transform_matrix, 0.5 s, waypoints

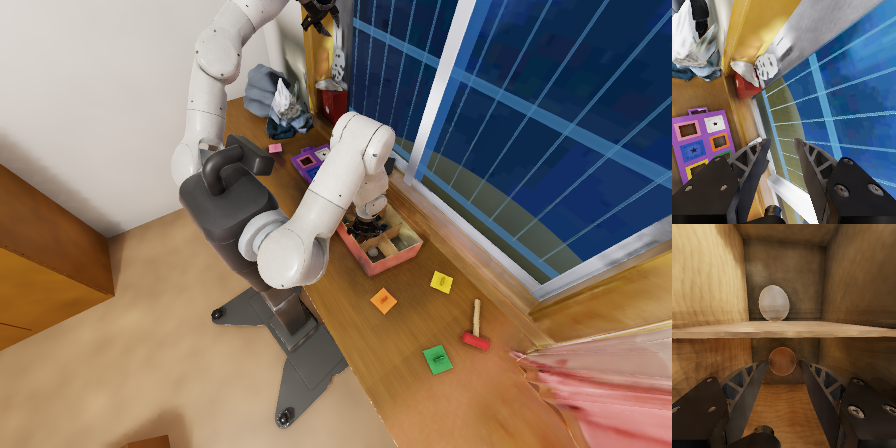R 358 -124 47, 0 0 -100, -96 28 0, 43. L 628 303 601, 69 0 -72, 66 -42 63, 32. Camera -110 -435 913, 41 40 -82, 70 -71 0
right matrix: -0.278 -0.961 -0.003 0.358 -0.961 0.278 0.000 -0.124 0.001 0.003 -1.000 0.047; gripper: 0.043
left matrix: 0.303 0.657 0.691 0.628 0.908 -0.419 -0.001 0.303 0.289 0.627 -0.723 0.601; gripper: 0.032

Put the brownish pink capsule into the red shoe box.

right matrix: -0.294 -0.956 0.009 0.354 -0.956 0.294 0.011 -0.118 -0.013 -0.005 -1.000 0.151; gripper: 0.042
left matrix: 0.304 0.656 0.691 0.628 0.908 -0.419 -0.001 0.303 0.289 0.628 -0.723 0.602; gripper: 0.031
